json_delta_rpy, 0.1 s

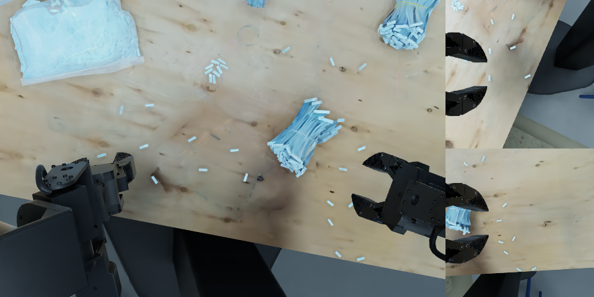R 86 -166 106, -9 4 -99, -94 34 10, 44. L 109 229 60, 3 -11 -99, -18 98 -11, 44. Camera 297 199 850, -20 -18 -96, 3 -98 18

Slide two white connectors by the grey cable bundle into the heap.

{"right": {"position": {"x": -0.8, "y": 0.1, "z": -6.0}, "rotation": {"roll": 0.0, "pitch": -0.2, "yaw": 0.7}}, "left": {"grip": 0.41}}
